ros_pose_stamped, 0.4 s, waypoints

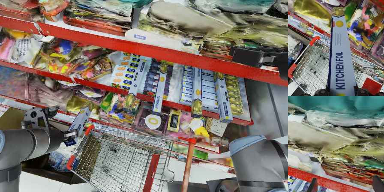R 374 -313 1450, 85 2 -53, 0 -100 -3, 87. L 294 226 1115, 32 -14 -94, 14 -97 20, 33. Camera 130 -12 1675, 50 -10 -86, -11 -99 5
right_pose: {position: {x: 0.3735, y: -0.3127, z: 1.4500}, orientation: {x: -0.874, y: 0.007, z: -0.485, w: 0.015}}
right_gripper: {position: 0.0873}
left_pose: {position: {x: 0.2939, y: 0.2259, z: 1.1152}, orientation: {x: 0.981, y: 0.086, z: 0.153, w: 0.086}}
left_gripper: {position: 0.0333}

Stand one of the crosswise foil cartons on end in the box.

left_pose: {position: {x: 0.3263, y: 0.3640, z: 1.0236}, orientation: {x: 0.936, y: 0.329, z: -0.050, w: 0.112}}
left_gripper: {position: 0.0004}
